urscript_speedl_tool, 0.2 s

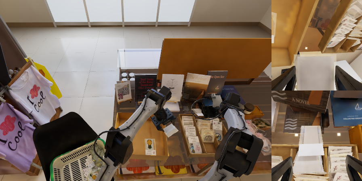R 468 745 506, 0 80 60, 100 -3 5, 78. L 180 697 371, 47 87 -16, 83 -37 40, 60. Camera 876, 1 74 67, 100 -2 0

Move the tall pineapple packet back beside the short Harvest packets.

speedl(in_tool([-0.008, 0.006, 0.019, 0.00, -0.02, 0.00]), a=5) # right
rq_move(54) # right
speedl(in_tool([0.000, 0.000, 0.000, 0.00, 0.00, 0.00]), a=5) # left
rq_move(116) # left
